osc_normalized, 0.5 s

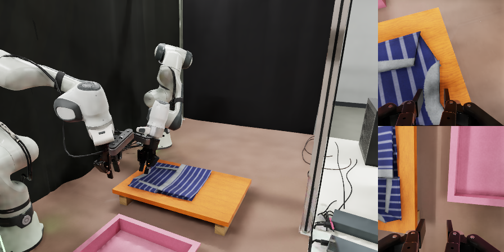R 283 -305 257, 0 21 -98, -1 -98 -21, 35. L 216 -13 111, -12 -39 -91, -96 29 0, 34. Camera 948 -1052 768, -40 86 -32, 91 42 0

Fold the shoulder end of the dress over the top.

[0.000, 0.000, 0.000, 0.000, 0.000, 0.000, 0.23, -0.002, 0.001, 0.002, 0.000, 0.000, 0.000, 0.22]
